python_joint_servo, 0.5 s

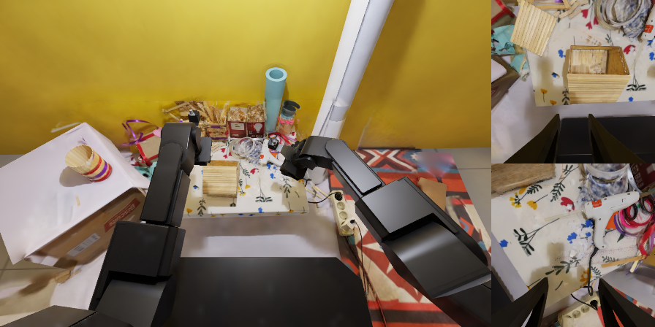R joints -24 11 28 -60 1 41 48, 571 -102 142, 26 23 -94, 88 -45 14, 53. L joints 13 -1 -7 87 2 5 -86, 543 173 235, 23 0 -97, -3 -100 0, 30. Torso joints 220. Base. Camera 217 28 777, 50 1 -87, 0 -100 -1
right.servo_j([-0.423, 0.187, 0.497, -1.045, 0.012, 0.708, 0.837])
right.gripper.move(0.053)
left.servo_j([0.225, -0.024, -0.127, 1.514, 0.032, 0.091, -1.507])
left.gripper.move(0.030)
torso.move(0.220)
base.move(0.000, 0.000, 0.000)

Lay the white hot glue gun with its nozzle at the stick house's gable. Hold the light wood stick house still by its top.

right.gripper.move(0.052)
left.gripper.move(0.029)
base.move(0.025, 0.003, 0.000)
